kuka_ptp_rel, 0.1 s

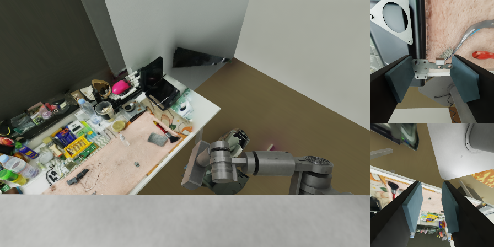R joints 136 -98 1 83 41 -74 18, 305 -10 185, 9 29 -95, -95 31 1, 25. L joints -61 -97 67 -118 -10 91 -26, 92 499 74, -1 -9 -100, 77 -64 5, 50. Torso joints 12. Base. Camera 72 1 875, 56 0 -83, 0 -100 1

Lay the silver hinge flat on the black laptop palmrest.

R: GRIP(26.3)
L: PTP_REL {A1 1.06, A2 -0.16, A3 -1.87, A4 -0.84, A5 -0.31, A6 -0.25, A7 2.57}
L: GRIP(46.2)
